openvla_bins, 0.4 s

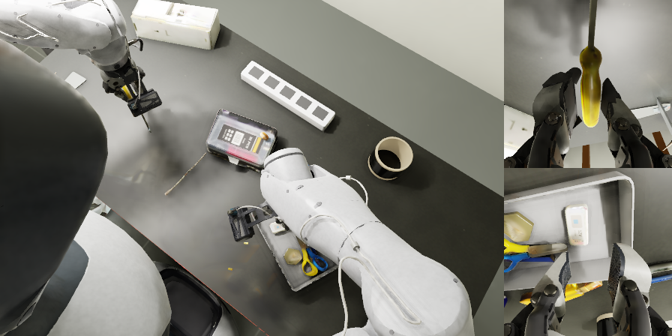R 68 106 914, 0 35 94, -30 -90 33, 38. L -296 -179 966, 0 36 93, -85 49 -19, 18. Camera 961, 0 -35 -94

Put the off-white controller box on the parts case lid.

129 137 128 127 127 126 81 128 128 128 128 128 128 0
